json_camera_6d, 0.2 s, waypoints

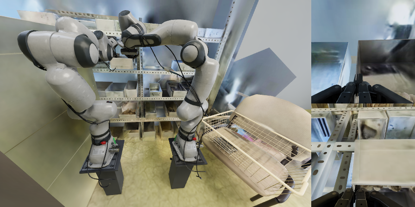R -207 -395 905, -7 39 92, -100 1 -8, 4. L -401 -446 983, -10 -3 99, 100 1 10, 4. Camera 516, 5 -87 -50
{"right": {"position": [-0.207, -0.395, 0.905], "rotation": [0.043, 0.921, -0.386, -0.997, 0.013, -0.081], "gripper": 0.004}, "left": {"position": [-0.401, -0.446, 0.983], "rotation": [0.018, -0.999, -0.027, 0.995, 0.015, 0.098], "gripper": 0.004}}

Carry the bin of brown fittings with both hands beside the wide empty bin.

{"right": {"position": [-0.217, -0.416, 0.937], "rotation": [0.046, 0.925, -0.377, -0.995, 0.008, -0.102], "gripper": 0.000}, "left": {"position": [-0.411, -0.468, 1.017], "rotation": [0.011, -0.999, -0.046, 0.995, 0.007, 0.098], "gripper": 0.000}}
